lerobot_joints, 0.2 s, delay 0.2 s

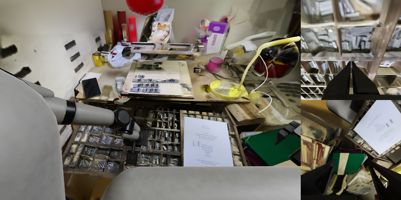R joints -74 119 -92 -129 -26 -24 -54, 220 -364 122, 0 -1 -100, 87 49 0, 89. L joints -56 42 -96 -97 -67 -19 -43, 367 125 -103, 14 1 -99, 11 99 2, 3. Torso joints 520. Base. Camera 64 61 522, 69 0 -72, 0 -100 0
{"right_j1.pos": -74.5, "right_j2.pos": 118.8, "right_j3.pos": -92.2, "right_j4.pos": -129.0, "right_j5.pos": -26.2, "right_j6.pos": -24.0, "right_j7.pos": -54.3, "right_grip.pos": 99, "left_j1.pos": -56.2, "left_j2.pos": 42.2, "left_j3.pos": -95.8, "left_j4.pos": -96.8, "left_j5.pos": -67.1, "left_j6.pos": -18.7, "left_j7.pos": -42.7, "left_grip.pos": 3, "t1.pos": 520.0, "forward.pos": 0.0, "left.pos": 0.0, "turn_left.pos": 0.0}

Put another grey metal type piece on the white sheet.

{"right_j1.pos": -74.5, "right_j2.pos": 118.8, "right_j3.pos": -92.2, "right_j4.pos": -129.0, "right_j5.pos": -26.2, "right_j6.pos": -24.0, "right_j7.pos": -54.3, "right_grip.pos": 99, "left_j1.pos": -56.8, "left_j2.pos": 43.1, "left_j3.pos": -95.9, "left_j4.pos": -98.9, "left_j5.pos": -66.9, "left_j6.pos": -18.6, "left_j7.pos": -42.8, "left_grip.pos": 0, "t1.pos": 520.0, "forward.pos": 0.0, "left.pos": 0.0, "turn_left.pos": 0.0}
